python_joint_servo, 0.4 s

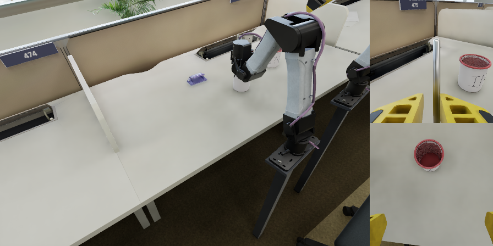R joints -12 78 98 -82 -6 -12, 283 -271 315, 47 1 -88, 2 -100 0, 93. L joints -14 109 46 58 45 3, 417 4 174, 51 -86 -6, -86 -51 1, 14. Camera -149 774 612, 60 -41 -69, -63 -77 -9
right.servo_j([-0.213, 1.360, 1.706, -1.437, -0.113, -0.204])
right.gripper.move(0.093)
left.servo_j([-0.242, 1.894, 0.797, 1.010, 0.783, 0.050])
left.gripper.move(0.014)

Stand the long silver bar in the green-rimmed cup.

right.gripper.move(0.094)
left.servo_j([-0.236, 1.946, 0.763, 1.074, 0.808, 0.056])
left.gripper.move(0.000)
